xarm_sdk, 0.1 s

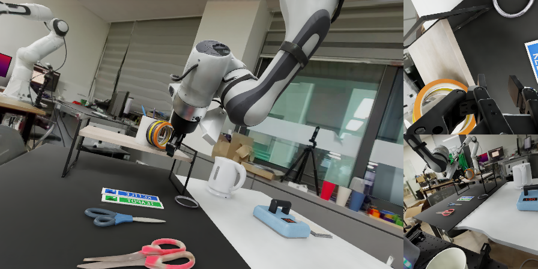R 648 163 189, 65 -20 -73, -60 45 -66, 34. Camera 50 397 264, 88 -47 0, -44 -84 30
arm.set_servo_cartesian([648.1, 163.4, 189.1, -137.8, 9.6, -117.8])
arm.set_gripper_position(323)

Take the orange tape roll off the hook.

arm.set_servo_cartesian([653.9, 187.7, 209.9, -134.5, 22.7, -121.4])
arm.set_gripper_position(320)
